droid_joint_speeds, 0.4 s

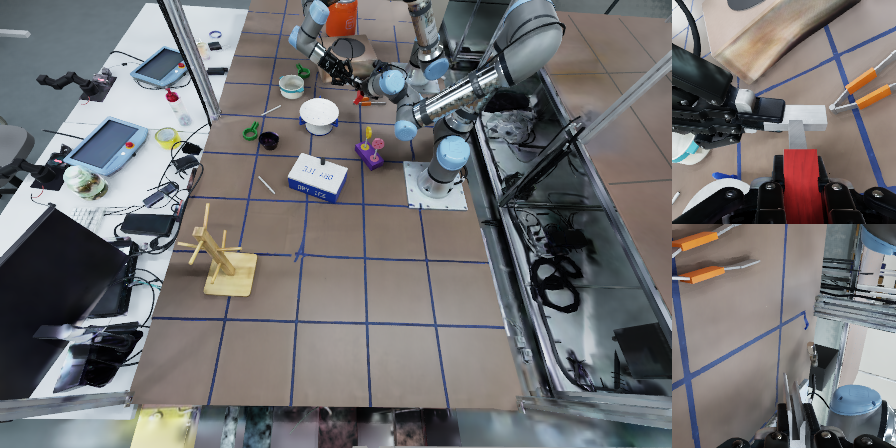R joints 101 -60 83 -55 -66 -268, 366 -57 176, -84 27 -47, -50 -6 86, 13. L joints -100 -81 -146 -12 49 89, 342 6 189, 28 -71 -65, -86 12 -50, 21. Camera 467 1124 1014, -4 -47 -88, -100 -2 5

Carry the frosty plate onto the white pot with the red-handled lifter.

[0.00, 0.00, 0.00, 0.00, 0.00, 0.00, 0.96, 0.00, 0.00, 0.00, 0.00, 0.00, 0.00, 1.00]
